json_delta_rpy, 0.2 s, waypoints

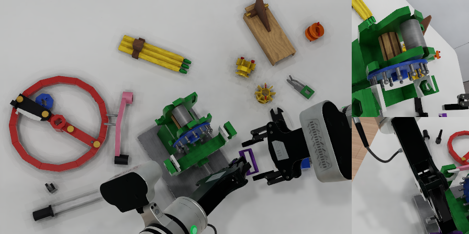R 311 -80 117, -3 63 -78, 98 19 11, 48. L 303 -48 120, 54 -64 -55, 4 -63 77, 6. Camera 165 64 935, 27 -3 -96, -11 -99 0

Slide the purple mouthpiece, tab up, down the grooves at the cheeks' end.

{"right": {"position": {"x": 8.9, "y": -11.0, "z": 20.0}, "rotation": {"roll": 0.9, "pitch": -5.1, "yaw": -2.9}}, "left": {"position": {"x": 5.5, "y": 4.4, "z": 5.0}, "rotation": {"roll": 2.7, "pitch": 1.8, "yaw": 1.1}, "grip": 0.00}}
